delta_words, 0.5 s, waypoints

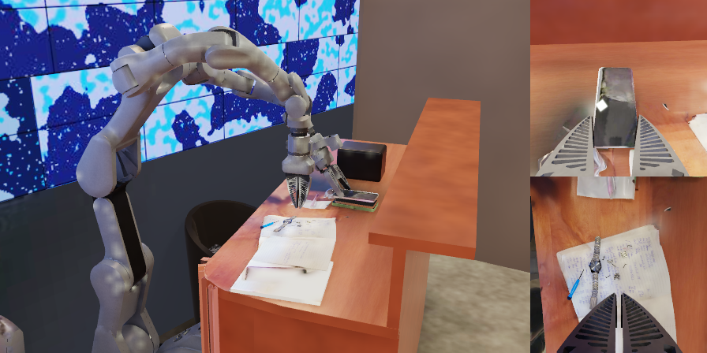R 113 732 1739, 2 100 -3, 94 -2 -35, 7. L 298 785 1995, 54 80 -25, -41 -1 -91, 74. Camera 837, 0 34 94, 100 0 0

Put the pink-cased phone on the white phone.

R right 13 down 28 away 21 tipnear 5 cw 19 tipright 1 open 1 L down 9 near 1 tipaway 0 open 20
